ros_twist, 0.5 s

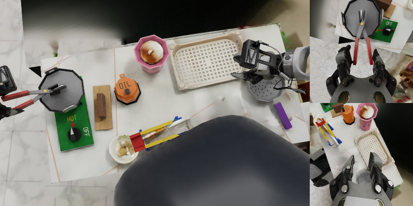R 327 -321 210, 48 57 -67, 77 -64 0, 43. L 534 313 180, 3 -49 -87, -100 0 -3, 61. Camera 181 19 1011, 19 -9 -98, -44 -90 0

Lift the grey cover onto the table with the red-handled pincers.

right_twist: {linear: {x: 0.000, y: 0.000, z: 0.000}, angular: {x: 0.00, y: 0.00, z: 0.00}}
right_gripper: {position: 0.044}
left_twist: {linear: {x: -0.006, y: -0.012, z: -0.005}, angular: {x: -0.01, y: 0.07, z: 0.06}}
left_gripper: {position: 0.027}
